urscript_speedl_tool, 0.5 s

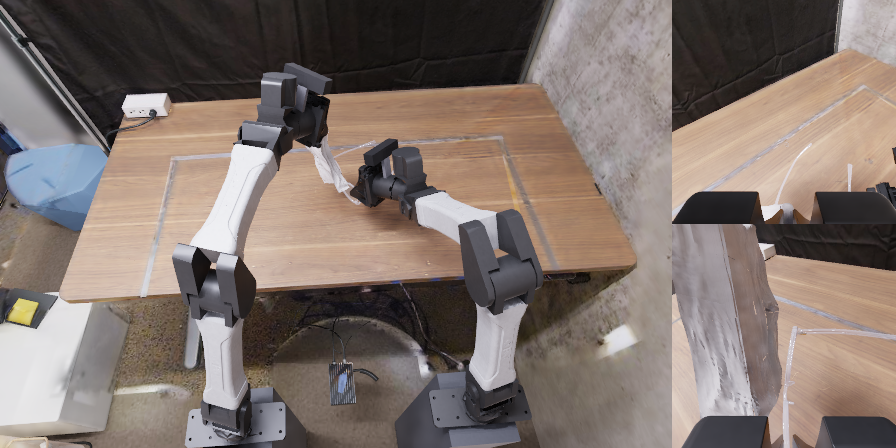R 33 779 609, -72 40 57, 67 19 72, 6. L -41 600 644, 49 44 75, 83 3 -56, 7. Camera 891, -2 83 55, 100 2 0

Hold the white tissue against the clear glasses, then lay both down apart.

speedl(in_tool([-0.004, -0.009, 0.001, 0.02, 0.01, -0.01]), a=5) # right
rq_move(255) # right
speedl(in_tool([0.004, 0.000, 0.009, 0.00, -0.01, -0.01]), a=5) # left
rq_move(255) # left
